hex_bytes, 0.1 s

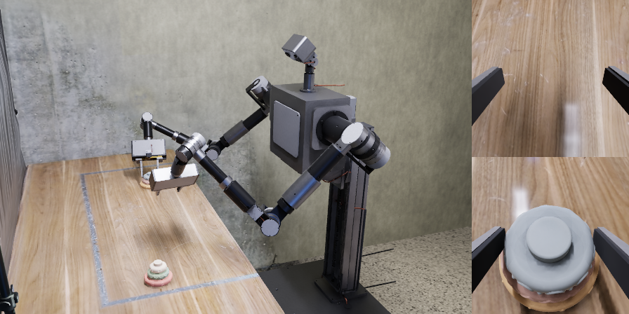R -381 796 1957, 12 70 -70, -99 0 -17, 60. L -242 699 1557, -28 71 65, 92 0 40, 71. Base. Head 0 46. Camera 849, 0 34 94, 100 0 0

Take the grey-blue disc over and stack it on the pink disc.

8118007F07F58157F7C5D80080080080080080025F800800800800800
